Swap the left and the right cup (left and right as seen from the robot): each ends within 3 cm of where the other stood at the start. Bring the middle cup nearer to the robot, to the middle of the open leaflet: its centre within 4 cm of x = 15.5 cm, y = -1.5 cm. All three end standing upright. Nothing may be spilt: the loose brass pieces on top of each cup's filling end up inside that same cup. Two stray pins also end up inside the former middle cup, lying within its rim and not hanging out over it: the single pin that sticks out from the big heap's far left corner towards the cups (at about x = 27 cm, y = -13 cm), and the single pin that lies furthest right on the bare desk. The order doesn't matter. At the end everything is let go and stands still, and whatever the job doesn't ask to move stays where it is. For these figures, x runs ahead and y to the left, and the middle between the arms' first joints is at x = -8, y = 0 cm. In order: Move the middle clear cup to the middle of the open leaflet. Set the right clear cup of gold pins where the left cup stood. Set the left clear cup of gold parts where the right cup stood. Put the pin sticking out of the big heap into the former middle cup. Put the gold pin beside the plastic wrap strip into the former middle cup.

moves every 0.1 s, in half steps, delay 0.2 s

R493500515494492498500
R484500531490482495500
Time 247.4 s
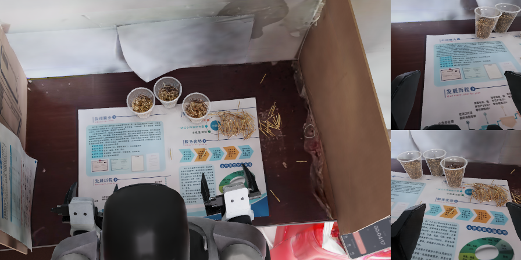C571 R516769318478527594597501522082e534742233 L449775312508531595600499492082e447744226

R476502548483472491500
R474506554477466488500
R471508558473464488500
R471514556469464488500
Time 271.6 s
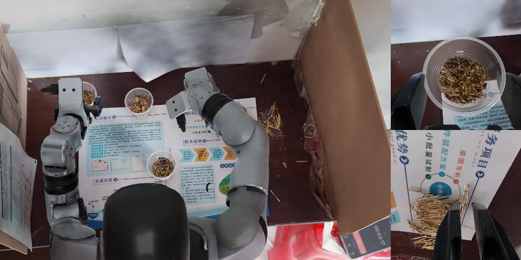C571 R513792358520598503474502596012e523726321 L439774361504565576600500496062e437759292

R500512502
R498512500
R498512502
R500514502
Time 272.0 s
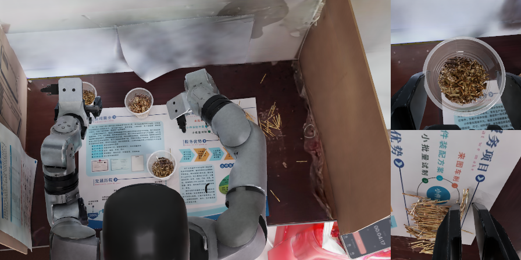C571 R513794359520598504473502596012e522728321 L439774361504565576600500496062e437759292

R498512502
R500510498
R500500500
hold
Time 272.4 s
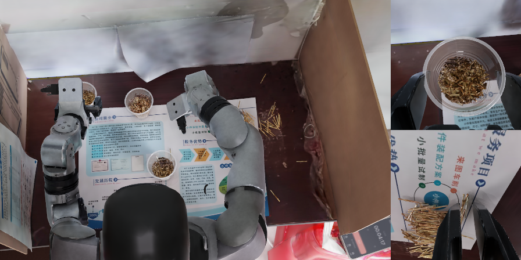C571 R513795359520598504474502596012e521729320 L439774361504565576600500496062e437759292

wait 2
R500506498
R500512494
R500510494500500500488
R500510494500500500488
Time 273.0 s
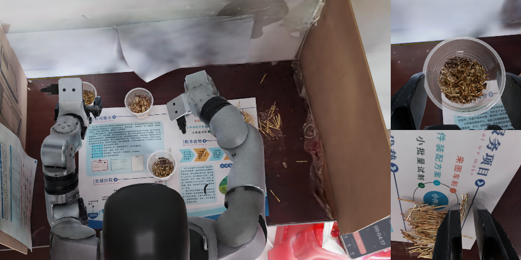C571 R513795359520598504473501596012e521729320 L439774361504565576600500496062e437759292

R503510490
R505510490
R505510490
R503510490
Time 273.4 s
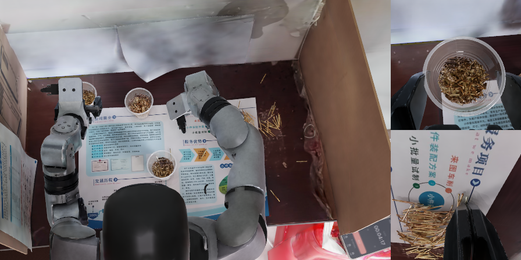C571 R513795360520598507473499596000e522729321 L439774361504565576600500496062e437759292

R502496494
R502482496
R503466490
R503452488
R499466488
R489486489
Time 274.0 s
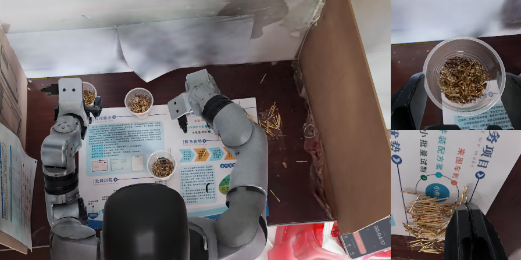C571 R515792359521598505473501596000e523727321 L439774361504565576600500496062e437759292

R488496497
R492496501
R492496501
R492496501
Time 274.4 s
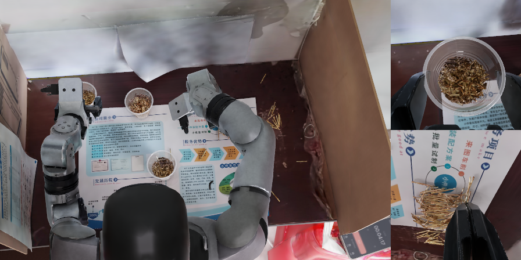C571 R515789357522598505473501596000e526724321 L439774361504565576600500496062e437759292

R494496502
R496498502
hold
hold
